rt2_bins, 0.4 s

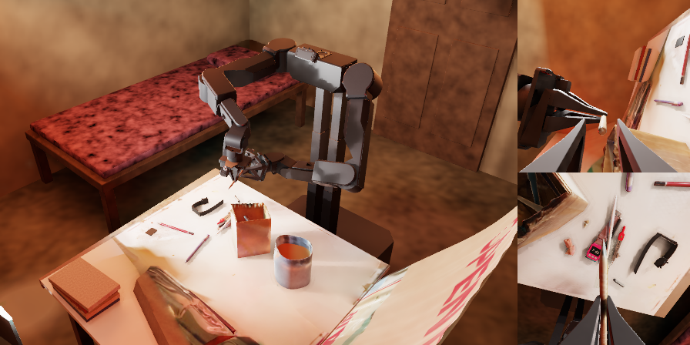R 496 -4 209, 2 -5 -100, 33 -94 5, 6. L 435 -20 202, 97 -20 13, 8 -22 -97, 31. Camera 1543 1059 1255, -61 -55 -56, -67 74 0

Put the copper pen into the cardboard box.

0 128 128 128 128 128 128 255 135 127 128 128 128 128 173
